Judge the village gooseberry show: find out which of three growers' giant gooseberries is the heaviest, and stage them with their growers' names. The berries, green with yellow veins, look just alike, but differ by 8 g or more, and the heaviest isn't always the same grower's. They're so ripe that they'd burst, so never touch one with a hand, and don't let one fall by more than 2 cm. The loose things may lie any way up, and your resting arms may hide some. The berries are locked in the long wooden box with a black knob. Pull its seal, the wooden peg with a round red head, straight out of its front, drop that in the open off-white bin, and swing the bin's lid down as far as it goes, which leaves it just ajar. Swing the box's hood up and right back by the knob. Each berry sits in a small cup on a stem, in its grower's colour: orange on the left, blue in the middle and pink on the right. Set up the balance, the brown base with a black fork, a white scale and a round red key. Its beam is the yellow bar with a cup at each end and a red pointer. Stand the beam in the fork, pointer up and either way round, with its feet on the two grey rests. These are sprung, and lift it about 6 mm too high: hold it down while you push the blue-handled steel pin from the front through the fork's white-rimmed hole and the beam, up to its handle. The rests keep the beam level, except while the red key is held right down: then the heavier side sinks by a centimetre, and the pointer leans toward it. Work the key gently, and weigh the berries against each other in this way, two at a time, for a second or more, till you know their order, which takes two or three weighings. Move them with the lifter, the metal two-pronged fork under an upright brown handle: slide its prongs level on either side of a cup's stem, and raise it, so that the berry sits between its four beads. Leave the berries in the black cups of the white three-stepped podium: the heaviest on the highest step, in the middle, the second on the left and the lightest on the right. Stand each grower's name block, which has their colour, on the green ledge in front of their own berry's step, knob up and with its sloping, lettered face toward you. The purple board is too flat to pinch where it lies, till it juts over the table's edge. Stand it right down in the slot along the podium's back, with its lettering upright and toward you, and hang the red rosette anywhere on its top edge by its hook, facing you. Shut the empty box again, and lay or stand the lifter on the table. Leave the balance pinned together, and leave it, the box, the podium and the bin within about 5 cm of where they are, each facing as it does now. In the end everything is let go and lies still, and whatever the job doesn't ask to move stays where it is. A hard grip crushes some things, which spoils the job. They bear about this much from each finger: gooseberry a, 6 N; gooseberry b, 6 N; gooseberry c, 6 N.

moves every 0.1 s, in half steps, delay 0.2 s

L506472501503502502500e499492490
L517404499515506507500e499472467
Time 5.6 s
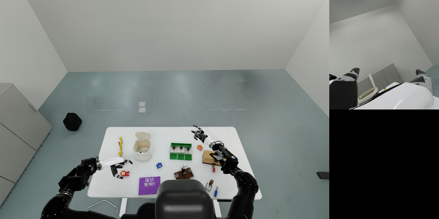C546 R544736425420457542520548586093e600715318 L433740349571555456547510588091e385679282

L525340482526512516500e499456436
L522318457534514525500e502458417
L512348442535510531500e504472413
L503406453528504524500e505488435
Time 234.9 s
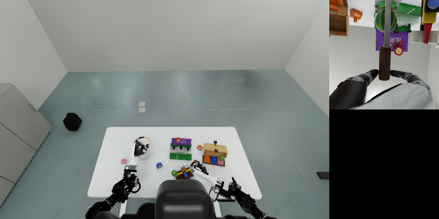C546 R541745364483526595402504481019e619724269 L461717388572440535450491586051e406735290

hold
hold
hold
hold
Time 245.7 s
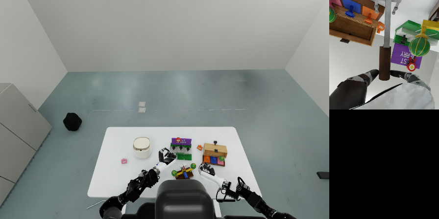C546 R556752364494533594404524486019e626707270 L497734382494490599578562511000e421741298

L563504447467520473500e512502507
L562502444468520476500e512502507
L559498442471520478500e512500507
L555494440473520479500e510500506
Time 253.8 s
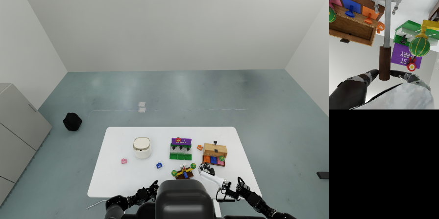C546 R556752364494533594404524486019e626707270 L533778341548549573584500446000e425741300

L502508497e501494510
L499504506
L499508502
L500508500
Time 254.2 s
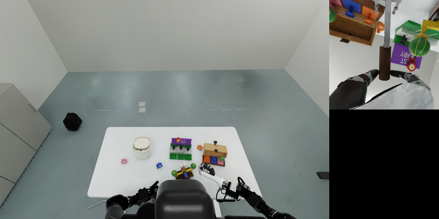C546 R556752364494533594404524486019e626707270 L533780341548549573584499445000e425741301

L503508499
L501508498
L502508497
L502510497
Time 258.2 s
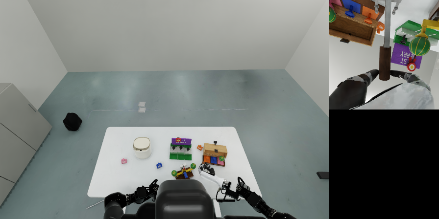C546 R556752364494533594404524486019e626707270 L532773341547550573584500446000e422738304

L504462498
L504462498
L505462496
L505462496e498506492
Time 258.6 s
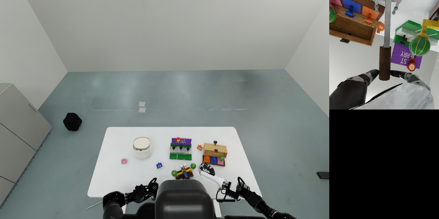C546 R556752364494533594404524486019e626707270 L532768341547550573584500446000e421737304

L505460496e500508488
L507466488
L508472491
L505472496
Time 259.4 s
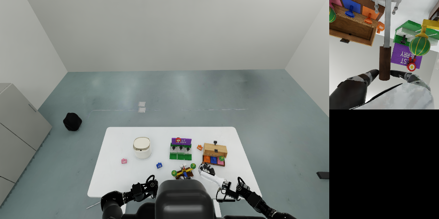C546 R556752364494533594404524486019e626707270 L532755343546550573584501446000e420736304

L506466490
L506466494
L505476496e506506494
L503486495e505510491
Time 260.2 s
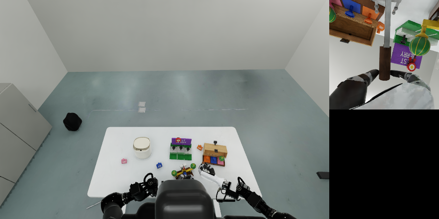C546 R556752364494533594404524486019e626707270 L532750342547550573584500446000e421738303

L503492495
L501496498
hold
hold
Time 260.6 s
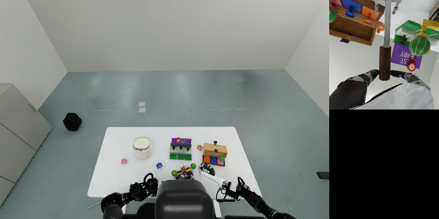C546 R556752364494533594404524486019e626707270 L533749341548549573584500445000e421738303

L495498509499498497500e497500498
L476498535501488494500e487498494
L447500571502476492500e472494488
L415500600504464490500e462490481
L386498618507456488500e453488473
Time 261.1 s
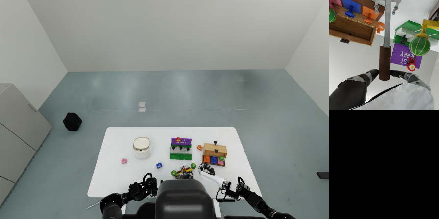C546 R556752364494533594404524486019e626707270 L528747348544546577588495452000e418737301

L358492624512452488500e446484469
L331486622516450489500e444478465
L314474611524448491500e443472463
L305466592529450494500e445470464
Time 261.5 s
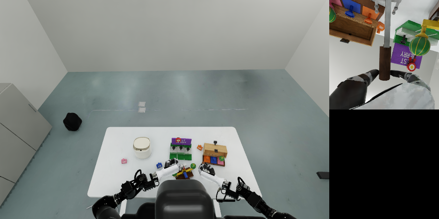C546 R556752364494533594404524486019e626707270 L501742374521534592598487483000e409734296

L308454568532456498500e448466463
L321450547531462503500e454466465
L344446529530468504500e461466469
L372452513526476504500e469470474
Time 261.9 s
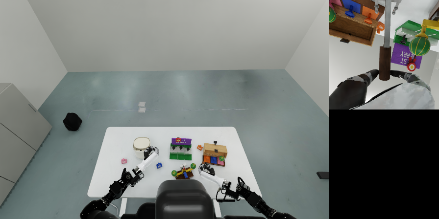C546 R556752364494533594404524486019e626707270 L468732389493513599598483509000e400729290

L406460504520482505500e477476481
L445480502511490505500e486484489
L478494501505496503500e494494494
L493500500
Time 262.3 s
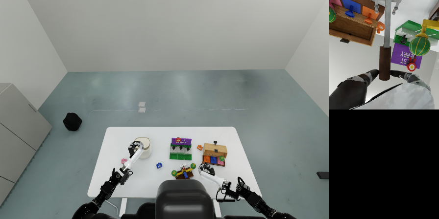C546 R556752364494533594404524486019e626707270 L444722392477495597596482521000e394724285

hold
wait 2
R497498486501500503490
R492496471501500506490
R481494451501496510490
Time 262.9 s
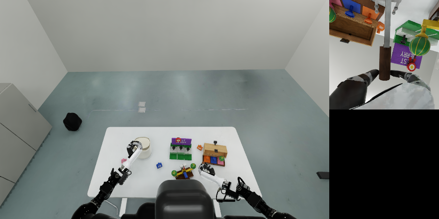C546 R556752363494532595404523486019e626707269 L443722392477494597596482522000e394723285

R475492442502496513490
R478496449498498511490
R472494469500496512490
R468492487502496513490
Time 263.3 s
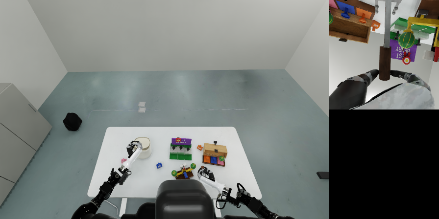C546 R552750354491530595402516485019e626705266 L443722392477494597596482522000e394723285

R468490495502498513490
R473490495501496510490
R480492495500496507490
R484494499501498506490e494526491
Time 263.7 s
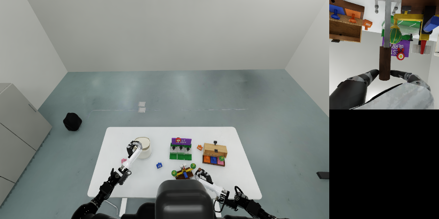C546 R546748352486529595402509483019e625708265 L443722392477494597596482522000e394723285

R485496505501498506490e491530492
R486496508
R489498510501500503490
R490496508501500506490
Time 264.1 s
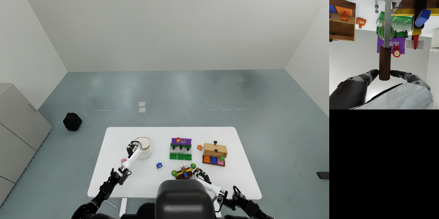C546 R543747352484528595402506482019e624712265 L443722392477494597596482522000e394723285

R495502504
hold
hold
hold
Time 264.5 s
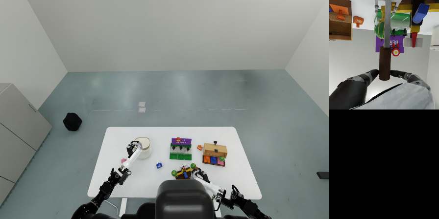C546 R542747353483527595402504482019e624715265 L443722392477494597596483522000e394723285

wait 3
R500500504
R500500507
R501500517
R499502525
R498500527
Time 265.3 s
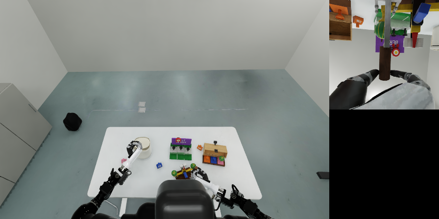C546 R542747355483527595402504481019e623716266 L443722392477494597596483522000e394723285

R499500525
R499500521
R499500516
R499500513
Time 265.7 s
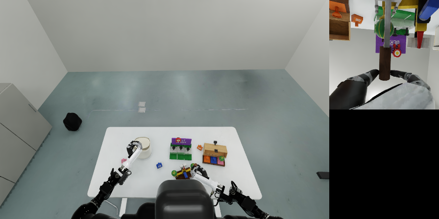C546 R541747360483527595402504481019e622719269 L443722392477494597596483522000e394723285

R499500516
R499500513
R500500512
R499502509
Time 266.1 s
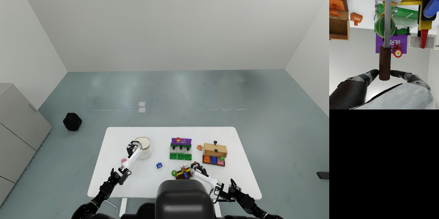C546 R541747363483526595402504482019e622720271 L443722392477494597596483522000e394723285

R500500504
R501500503
hold
hold
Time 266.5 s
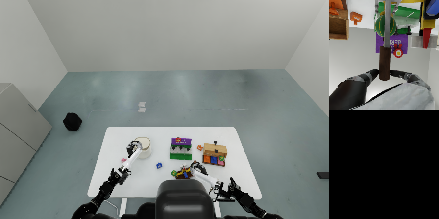C546 R541747364483526595402504482019e621721272 L443722392477494597596483522000e394723285

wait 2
R500498500
R500496500
R500488500499498502490
R498484499
R498482499
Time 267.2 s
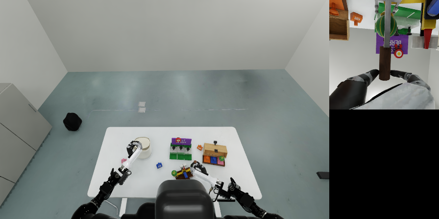C546 R541747364483528595402503481019e621720272 L443722392477494597596483522000e394723285

R497482498
R497484498
R497488498
R498492499
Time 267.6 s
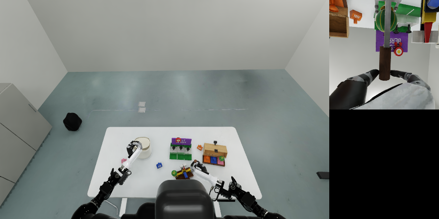C546 R541744364482528594402503481019e622719272 L443722392477494597596483522000e394723285

R498494499
R498496499
R498496499
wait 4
R500498500
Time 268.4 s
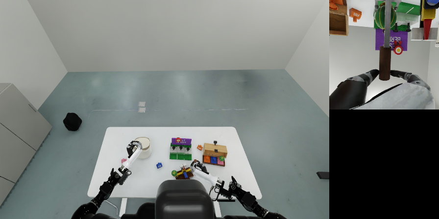C546 R541743364482527595402503481019e622718272 L443722392477494597596483522000e394723285

R500496500
R500488500
R500482500
R500476500
R500474500
R500480500
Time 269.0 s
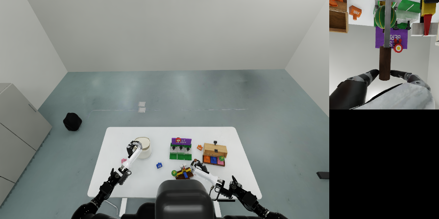C546 R541740364482527595402503481019e623717272 L443722392477494597596483522000e394723285

R500486500
R500492500
Re497508493
Re497508493
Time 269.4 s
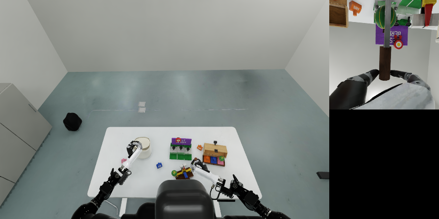C546 R541737364482527595402503481019e624715272 L443722392477494597596483522000e394723285

hold
hold
hold
hold
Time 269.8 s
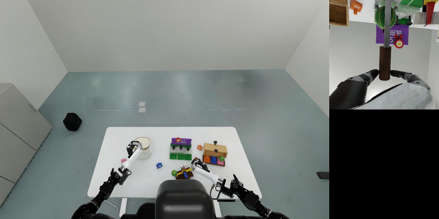C546 R541736364482527595402503481019e623716272 L443722392477494597596483522000e394723285

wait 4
R498498511500502500490
R497496520
R497492547500506500490
R496492568500510500490
R493490576502510501490
R493494576500510500490
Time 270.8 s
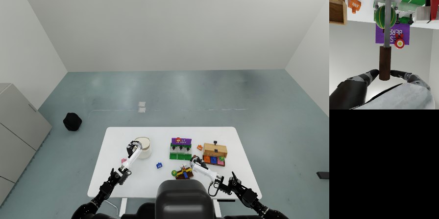C546 R540735372485528595401503484019e621720277 L443722392477494597596483522000e394723285

R496496561500508500490e470540538
R494502560502506501490e464542536
R495510565500508500490
R497510559500508500490
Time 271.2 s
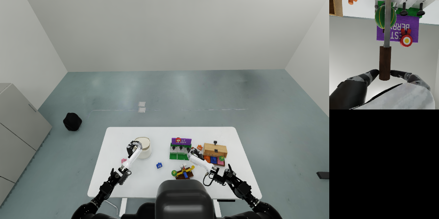C546 R538735385490527596401503489019e615727286 L443722392477494597596483522000e394723285

R497510547500506500490
R498512538
R499510532500504500490e473522517
R500510526e475522510
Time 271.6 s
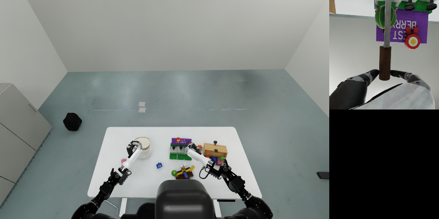C546 R537737394494527596400503492019e610732292 L443722392477494597596483522000e394723285

R501510522499504502490
R503508518
R503506518
R501508517498504499490
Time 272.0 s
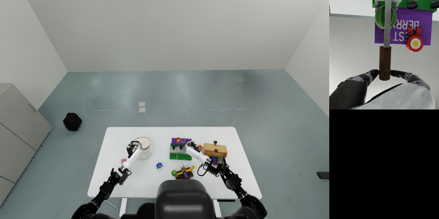C546 R536738398495527596400503494019e606735295 L443722392477494597596483522000e394723285

R501508517
R502508515
R504506509
R502504504e492508498
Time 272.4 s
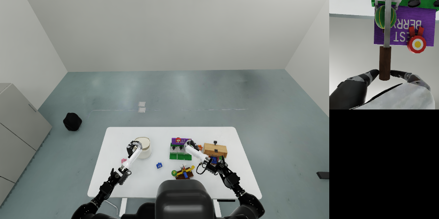C546 R536739401496527596400503495019e604735296 L443722392477494597596483522000e394723285

R503504502e495508497
R505504503
R505504503
R505504503
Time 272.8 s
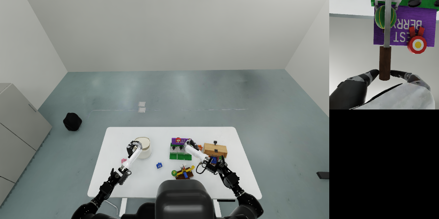C546 R536739401496527596400503495019e603736296 L443722392477494597596483522000e394723285

R505502503
hold
hold
hold
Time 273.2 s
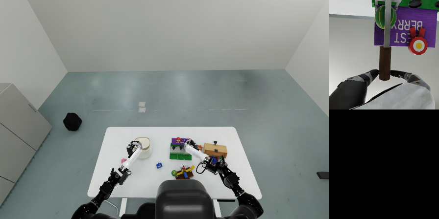C546 R536739402497527596400503496019e603736296 L443722392477494597596483522000e394723285

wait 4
R500504500
R500508500
R498514499
R497520498
R495524497
R495522497
R495516497
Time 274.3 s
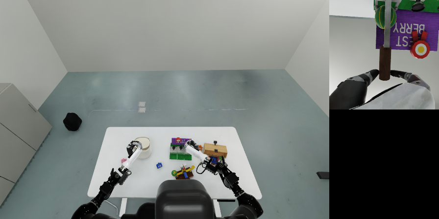C546 R537742402497527596400504496019e603737296 L443722392477494597596483522000e394723285

R497514498
R497514498
R495512497
R494512499
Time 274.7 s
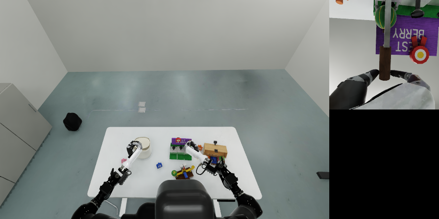C546 R537745402497527596400503496019e602737296 L443722392477494597596483522000e394723285

R496516500
R497516498
R498510496
R497508498e506494501
